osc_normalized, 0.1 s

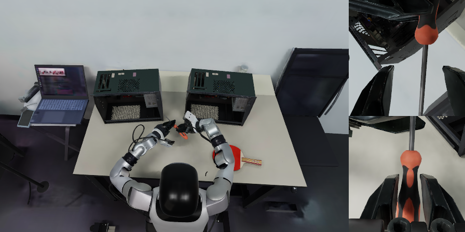R 381 13 144, 15 84 -53, 95 -27 -17, 19. L 395 52 179, 81 -55 -17, 26 62 -74, 45. Camera -165 13 1047, 57 2 -82, 6 -100 1

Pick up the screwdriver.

[0.000, 0.000, 0.000, 0.000, 0.000, 0.000, 1.00, 0.000, 0.000, 0.000, 0.000, 0.000, 0.000, 1.00]
